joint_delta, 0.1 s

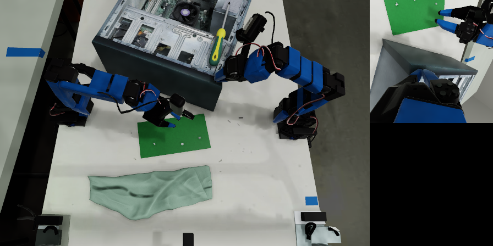R joints 12 -20 -1 71 18, 35 -65 183, 8 65 -76, -15 76 63, 0. L joints 9 6 1 48 71, -44 20 99, -8 -56 -82, -86 46 -23, 16. Camera -266 5 678, 34 -2 -94, 5 -100 4

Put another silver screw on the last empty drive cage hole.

R505514506504500500 L535598474444546501
